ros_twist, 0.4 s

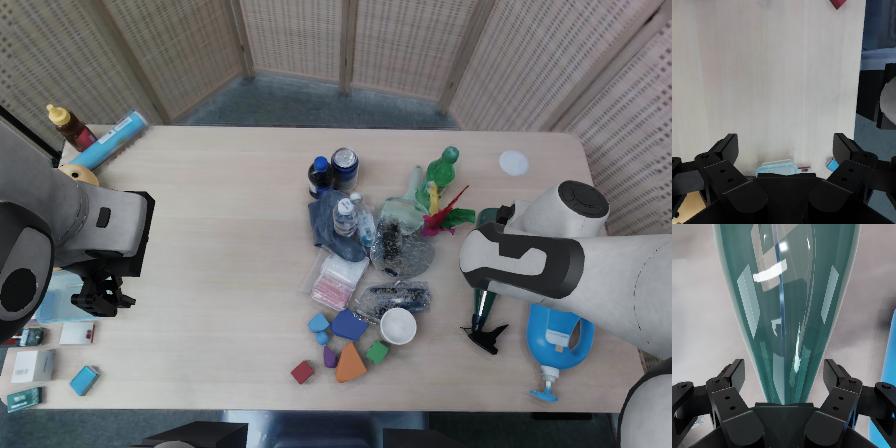R 399 -358 41, -11 3 -99, -25 -97 0, 71. L 326 254 300, -2 -2 -100, -100 -2 2, 85. Camera 192 -26 854, 36 -1 -93, 3 -100 2

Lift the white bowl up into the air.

right_twist: {linear: {x: -0.024, y: 0.026, z: 0.164}, angular: {x: 0.00, y: 0.00, z: 0.04}}
right_gripper: {position: 0.072}
left_twist: {linear: {x: 0.000, y: 0.000, z: 0.000}, angular: {x: 0.00, y: 0.00, z: 0.00}}
left_gripper: {position: 0.085}
